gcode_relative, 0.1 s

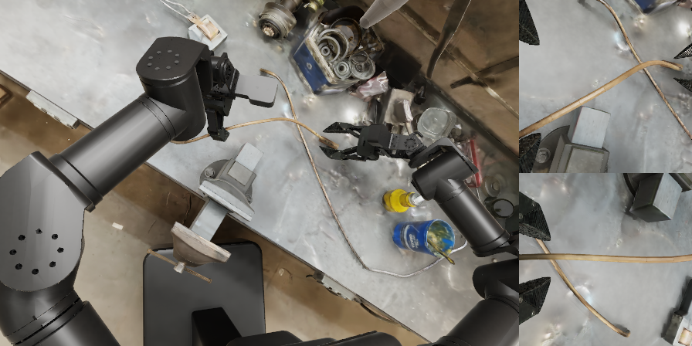R 513 -252 87, 26 56 -79, 96 -26 13, 45. L 542 45 175, -4 -44 -90, -96 26 -8, 95. Camera 311 219 905, 12 -31 -94, -4 -95 30

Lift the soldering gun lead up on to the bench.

T1 G91 G1 X0.0 Y0.0 Z0.0 A0.0 B0.0 C0.0 S40.4
T2 G91 G1 X0.0 Y0.0 Z0.0 A0.0 B0.0 C0.0 S94.2
